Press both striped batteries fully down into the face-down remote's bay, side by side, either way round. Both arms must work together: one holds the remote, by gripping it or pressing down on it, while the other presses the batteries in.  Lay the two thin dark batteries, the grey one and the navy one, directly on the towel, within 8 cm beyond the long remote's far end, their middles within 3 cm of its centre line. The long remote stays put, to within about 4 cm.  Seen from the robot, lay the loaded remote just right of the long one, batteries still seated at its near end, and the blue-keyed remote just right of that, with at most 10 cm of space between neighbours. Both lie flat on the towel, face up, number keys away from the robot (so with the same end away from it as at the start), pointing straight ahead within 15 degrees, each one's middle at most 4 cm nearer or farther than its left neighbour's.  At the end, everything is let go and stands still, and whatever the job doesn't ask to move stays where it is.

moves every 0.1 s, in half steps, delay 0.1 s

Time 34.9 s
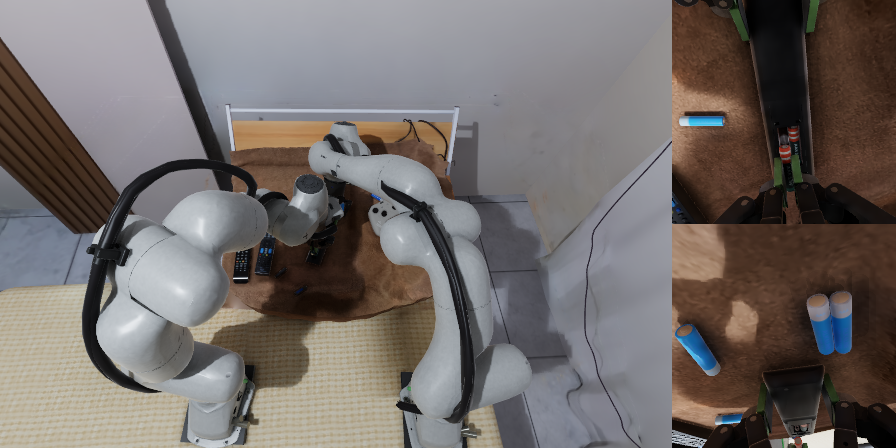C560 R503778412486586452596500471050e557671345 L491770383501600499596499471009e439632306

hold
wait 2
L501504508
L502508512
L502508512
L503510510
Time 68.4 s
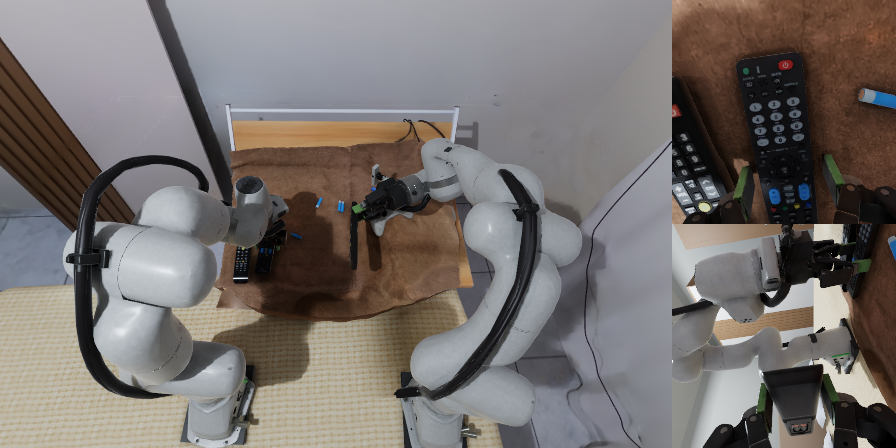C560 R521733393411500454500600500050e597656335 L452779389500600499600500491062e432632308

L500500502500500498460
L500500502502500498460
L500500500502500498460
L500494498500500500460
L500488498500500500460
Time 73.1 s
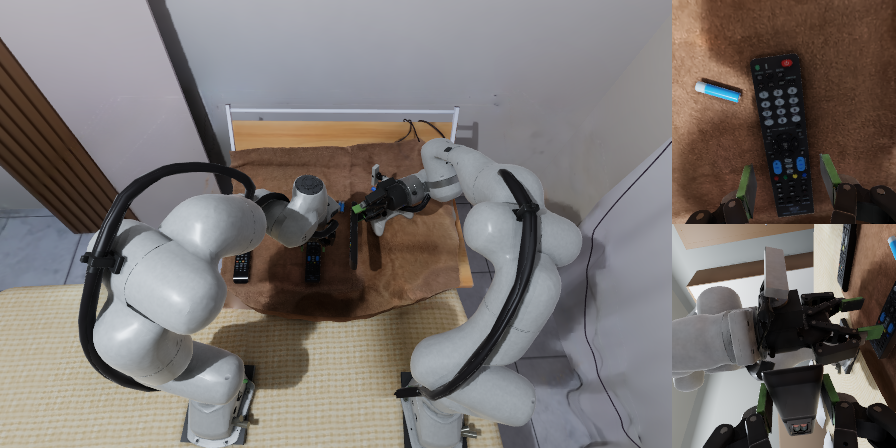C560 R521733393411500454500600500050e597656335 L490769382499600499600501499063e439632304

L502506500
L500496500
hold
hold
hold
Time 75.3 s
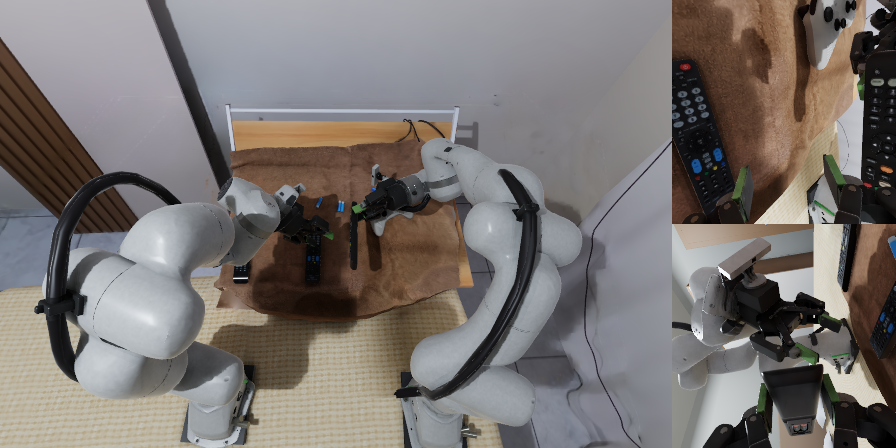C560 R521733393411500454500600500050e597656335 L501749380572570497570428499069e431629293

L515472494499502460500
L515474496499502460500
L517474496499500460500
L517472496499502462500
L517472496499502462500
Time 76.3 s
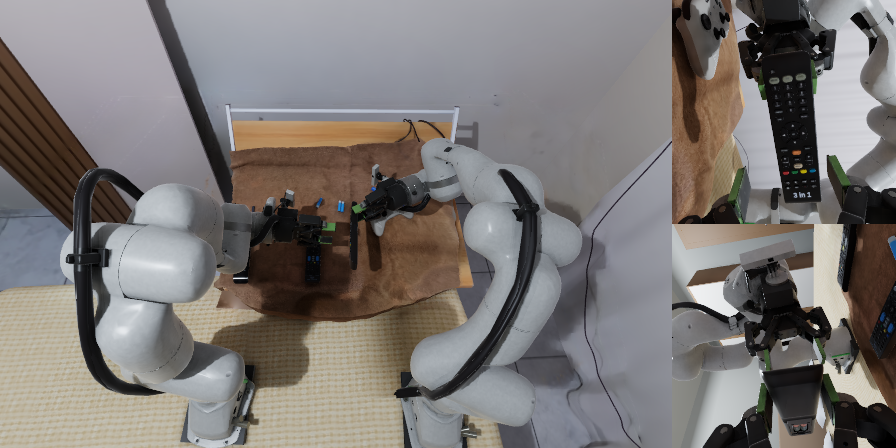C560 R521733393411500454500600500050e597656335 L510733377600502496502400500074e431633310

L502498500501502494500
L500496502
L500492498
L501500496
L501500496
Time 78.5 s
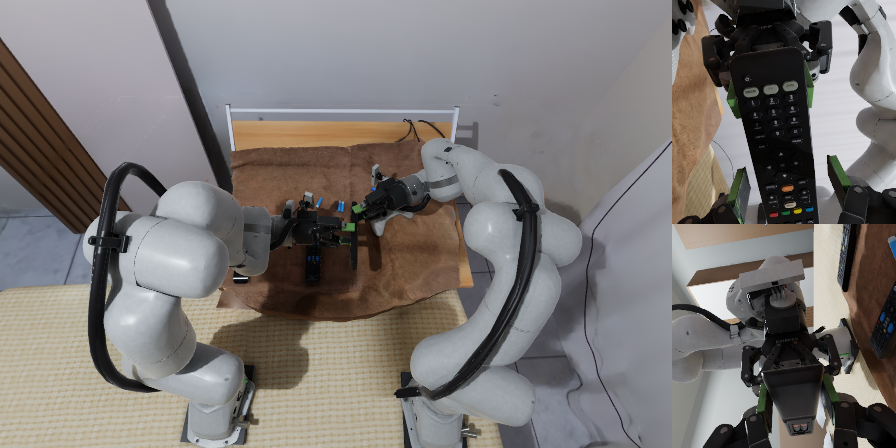C560 R521733393411500454500600500050e597656335 L523732376600500495500400500073e435634313

L502502502500498500460
L502502502500500500460
L502500500500500498460
L502500500500500498460
L502498500500500500460
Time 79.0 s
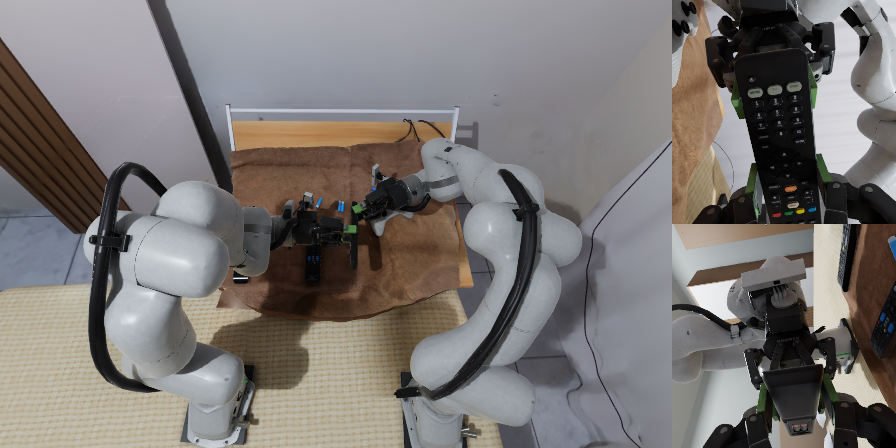C560 R521733393411500454500600500050e597656335 L523733377600500495500400500051e435634314

L502498500500500500460
hold
hold
R498500498500500500529
R498500498500500500529
R498500498500500500529
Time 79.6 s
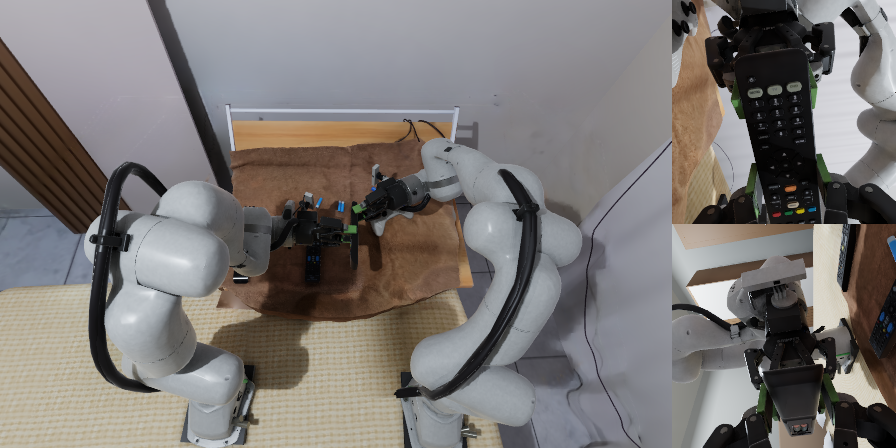C560 R521733392411500454500600500058e597656335 L524733377600499495499400500051e436635314

R502500500500500500521
R531500508500500500518 L496502499
R559498512500500500509
R577496510500500500509 L470502500500500516490
R572494505 L441506502500500530490
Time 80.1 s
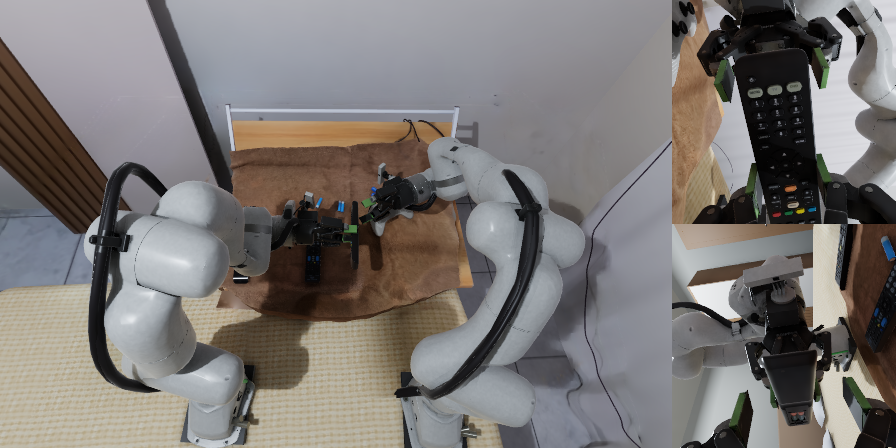C560 R528733394411500455500600500085e599656334 L523733377600501495501400500051e435634312

R562490502 L429506503501500538490
R563484500 L437510500501500536490
R567482499 L447528501501500538490
R569484499 L447528505501500538490
R567484499 L447528503501500538490
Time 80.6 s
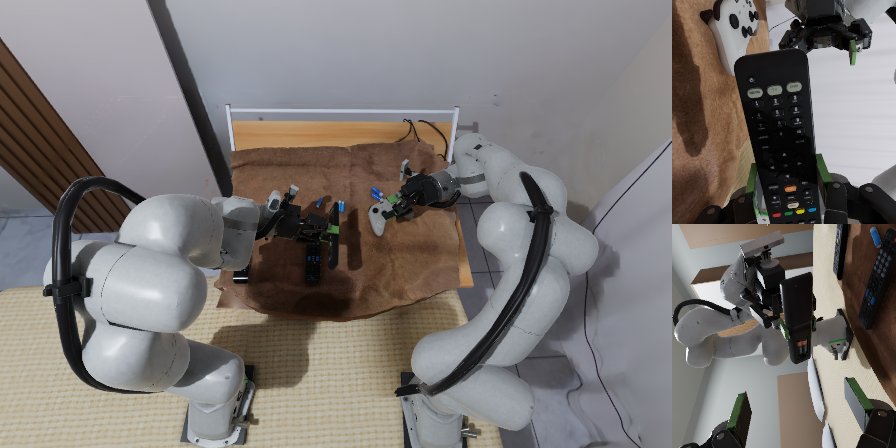C560 R545729395411500455500600500088e604657333 L507737378594534496534406499051e430629297

R565484498 L447530503501500538490
R538490499 L447530501501500538490
R512498500 L447530503501500538490
R494504497 L447530503501500540490
R498504498 L447530503499500540490
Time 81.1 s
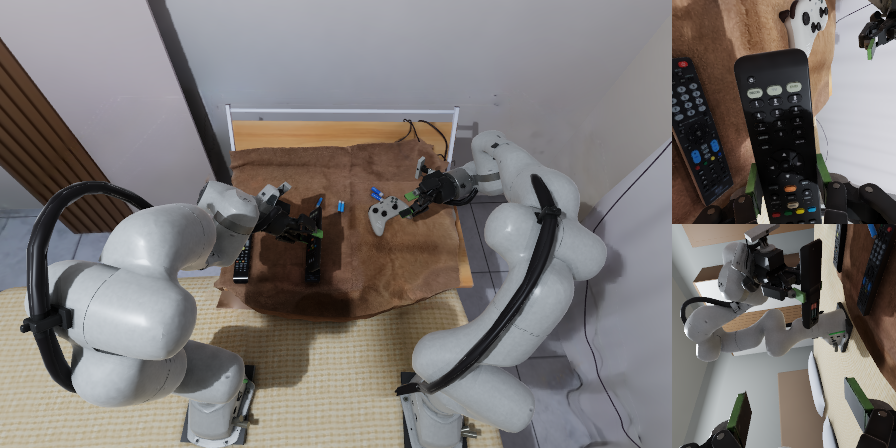C560 R555726395411500455499600500088e607657332 L493745379577564497564423498051e429628289

R504502499 L447528503499500538490
L445528505501500538490
L445530505501498540490
L447530503501498540490
L447528503501500540490
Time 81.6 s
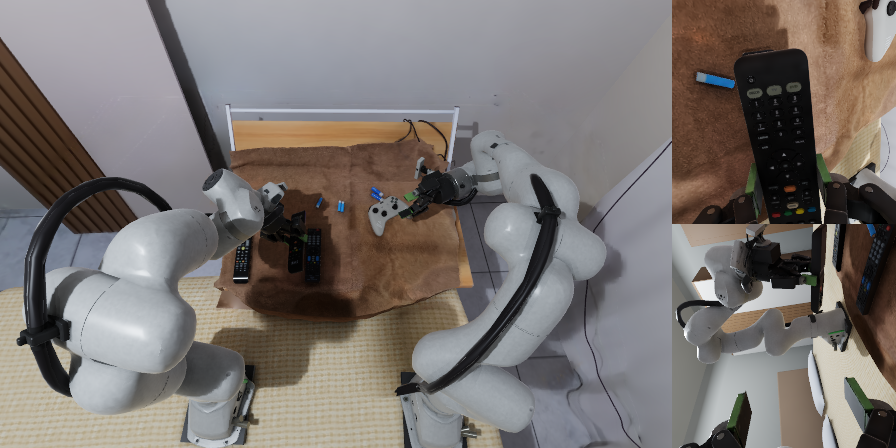C560 R555727395411500454500600500088e607658332 L479752380550587498587450499051e429628286

L445528505501500540490
L445528507501500540490
L445532507501500538490
L451536508501500538490
L457538506503500541490
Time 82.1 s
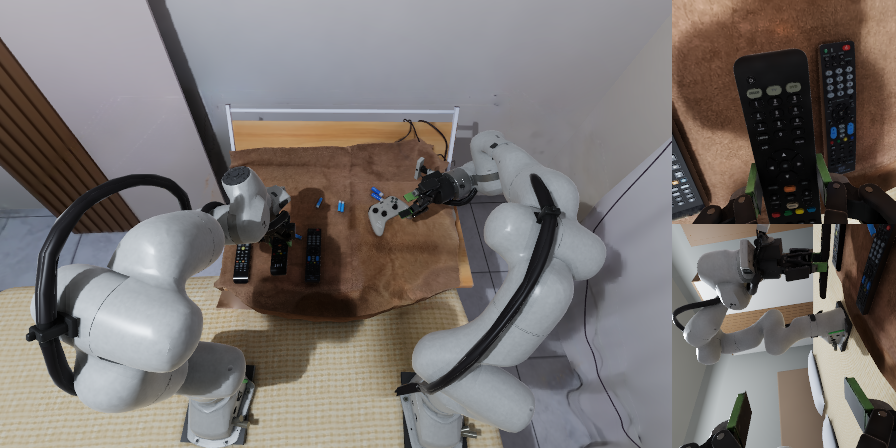C560 R555727395411500454500600500088e607658332 L465760381517599499599483499051e431628287

L471540506503500527490
L483538508500500512490
L487532506
L494526503
L500520502
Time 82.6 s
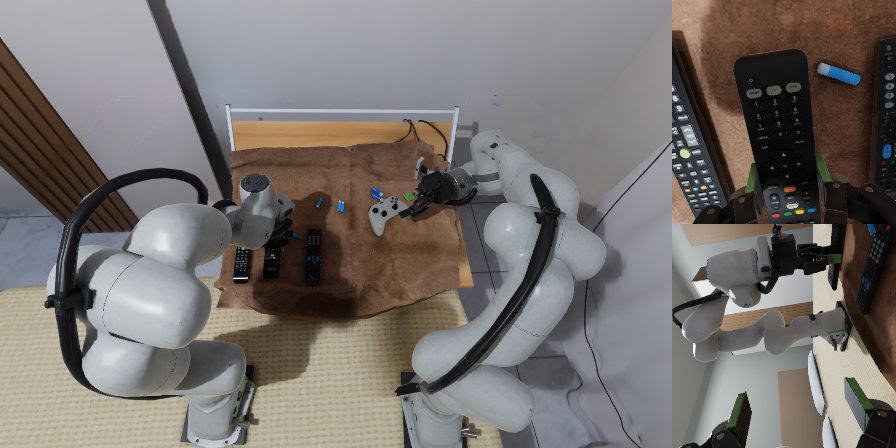C560 R555727395411500454500600500088e607658332 L459769382501600499600499499051e433629295

L500518500
L500518502
L499516504
L500516502
L500516502
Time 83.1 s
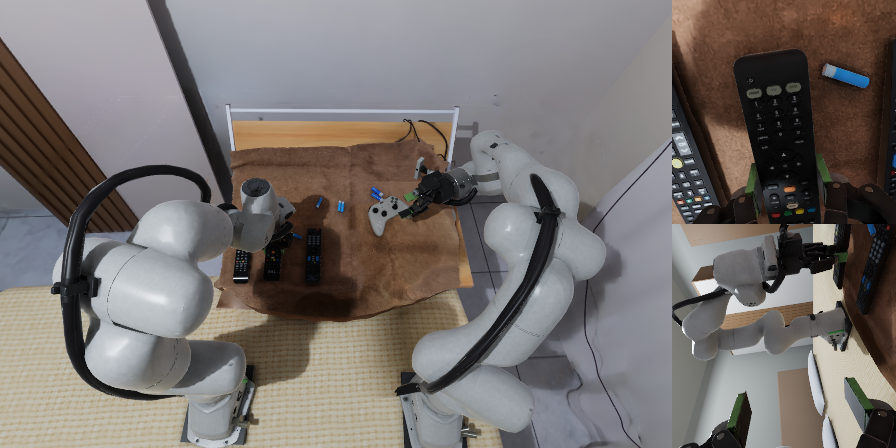C560 R555727395411500454500600500088e607658332 L458773382501600499600499499051e433630298

L500512502
L500506502
hold
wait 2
L500506502
L500512502
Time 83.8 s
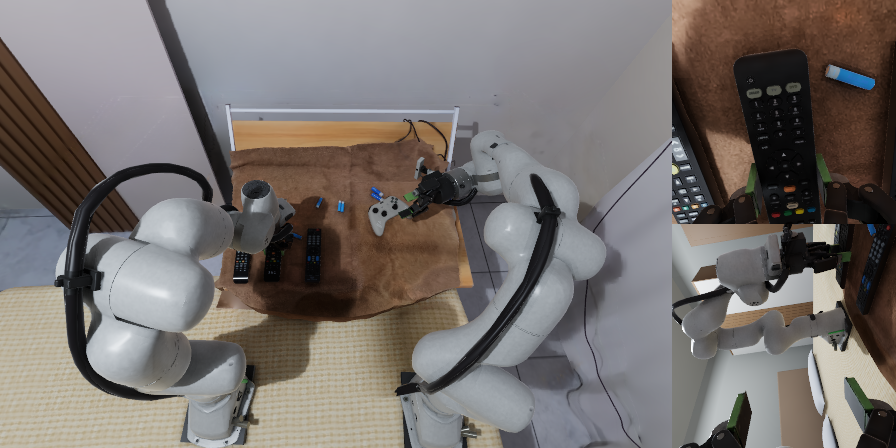C560 R555727395411500454500600500088e607658332 L458774382501600499600499499051e433630300

L500514502
L500512502
L500506502
L500506500
L500508500
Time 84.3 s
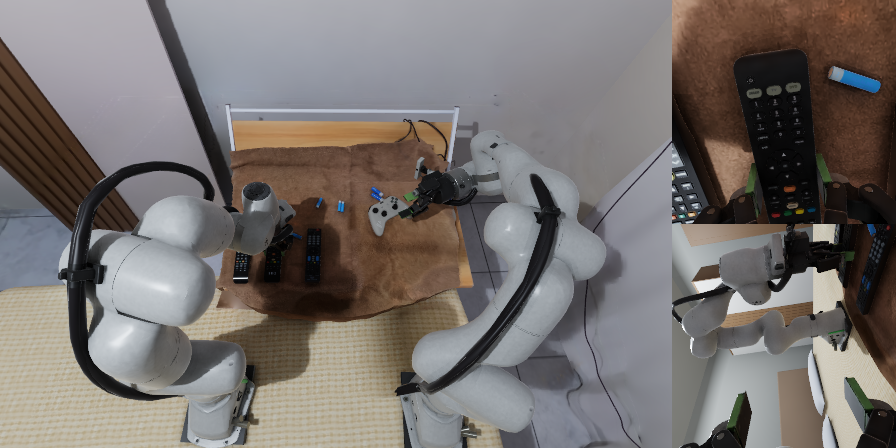C560 R555727395411500454500600500088e607658332 L458777382501600499600499499051e433631302

L500510502
L500508502
L500508502
L500506502
L500508502
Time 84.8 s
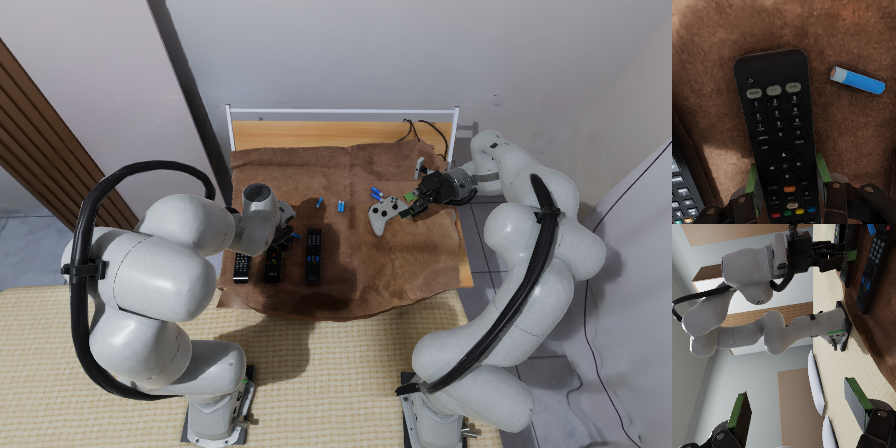C560 R555727395411500454500600500088e607658332 L458778382501600499600499499051e433631304

L500508502
L500508500
L500508500
L500500500
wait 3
L500500500500500500514
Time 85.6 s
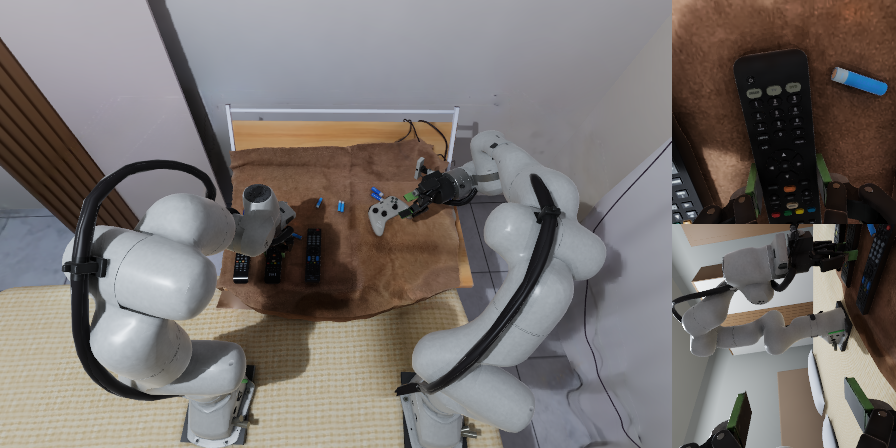C560 R555727395411500454500600500088e607658332 L458779382501600499600499499051e433631304

L500500500500500500512
L500500500500500500512
L500500500500500500506
L500494500
L500488500
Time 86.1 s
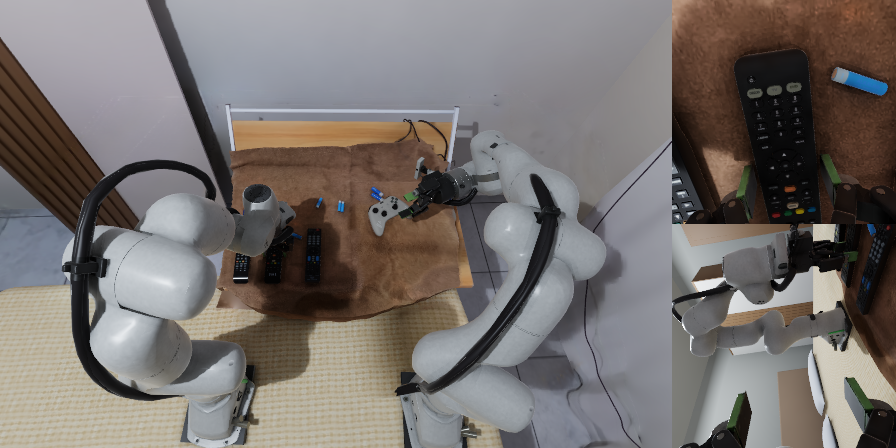C560 R555727395411500454500600500088e607658332 L458779382501600499600499499063e433631303

L500460498
L500436498
L500450498
L501486496
L502514498
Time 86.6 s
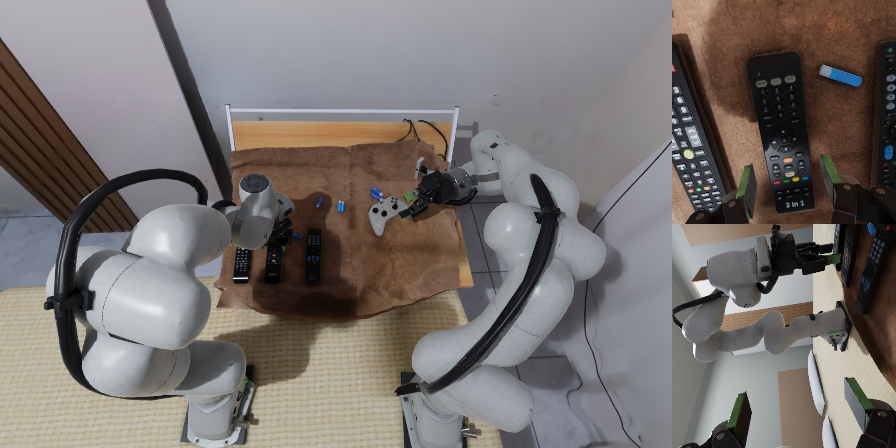C560 R555727395411500454500600500088e607658332 L458769382500600499600500499063e433629294

L502508502
hold
hold
hold
hold
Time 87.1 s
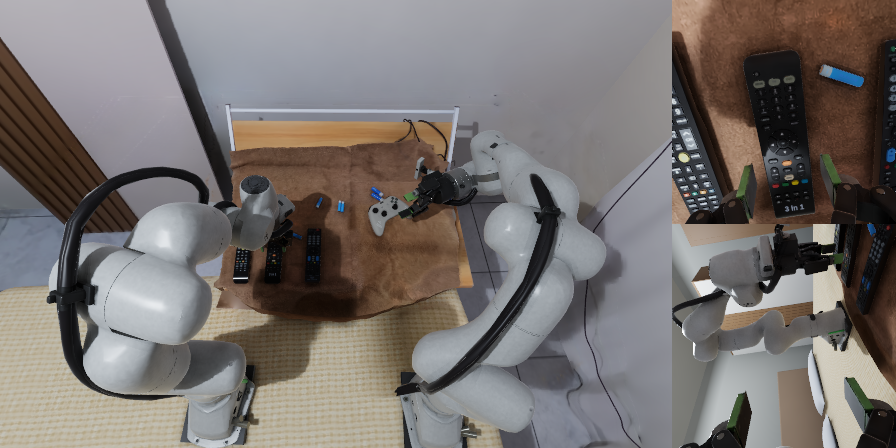C560 R555727395411500454500600500088e607658332 L458769382501600499600499499063e433629293

L496458497
L494414497
L485382492512502500509
L478390485520504499509
L468408480524502499515
L468408482522502499508
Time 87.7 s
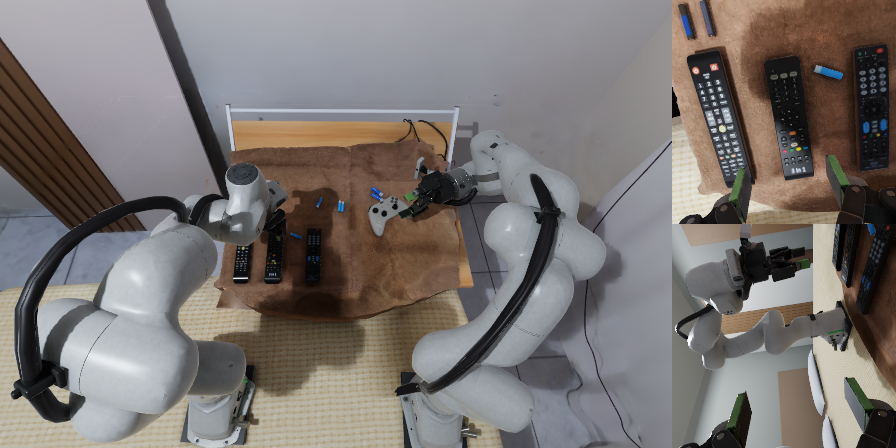C560 R555727395411500454500600500088e607658332 L453745381500599512600500498074e431631268

L472400484522504499514
L470402482522504499507
L481446487512502498506
L495488493
L506514503
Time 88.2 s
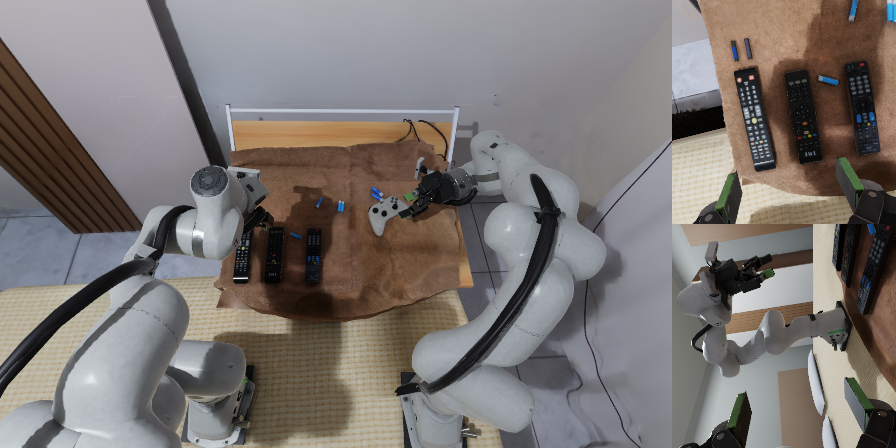C560 R555727395411500454500600500088e607658332 L447726378501596526600500496088e428638245

L505504507
L502496500
hold
hold
hold
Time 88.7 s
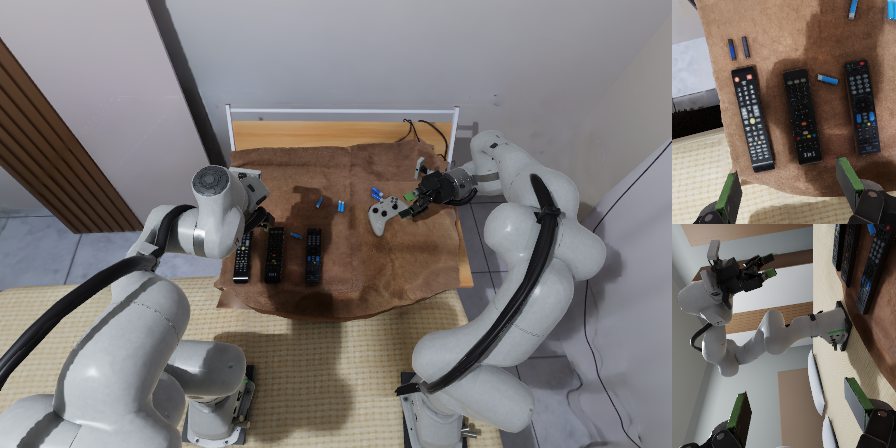C560 R555727395411500454500600500088e607658332 L448727378502597526600499495088e428637246

hold
hold
hold
hold
hold
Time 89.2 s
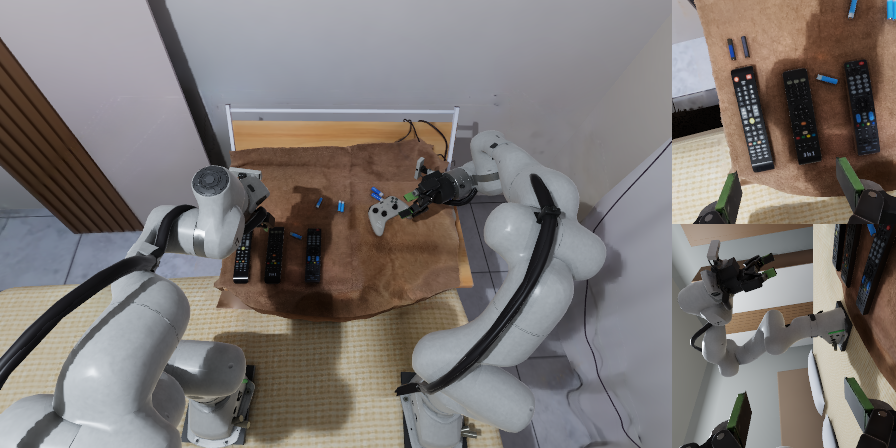C560 R555727395411500454500600500088e607658332 L448727378502597526600499495088e428637246

hold
hold
hold
hold
hold
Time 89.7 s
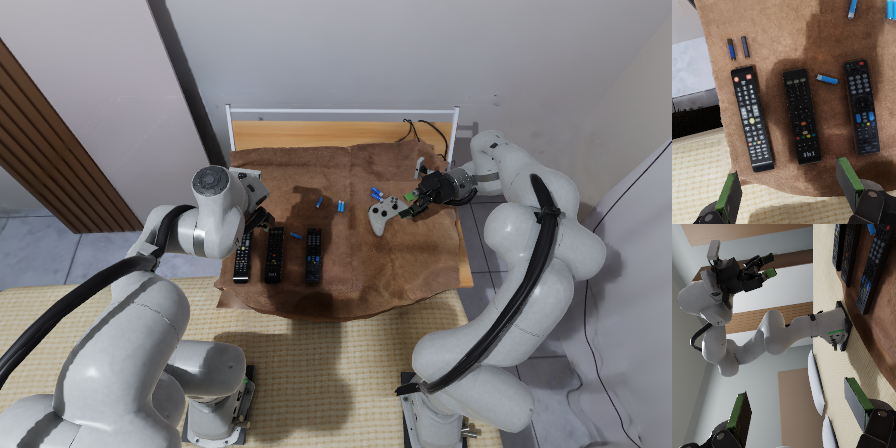C560 R555727395411500454500600500088e607658332 L448727378502597526600499495088e428637246

hold
hold
hold
hold
hold
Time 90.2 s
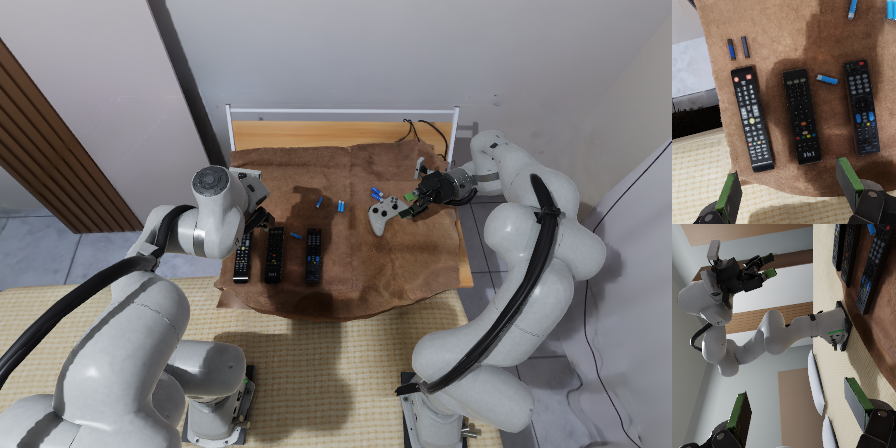C560 R555727395411500454500600500088e607658332 L448727378502597526600499495088e428637246

done
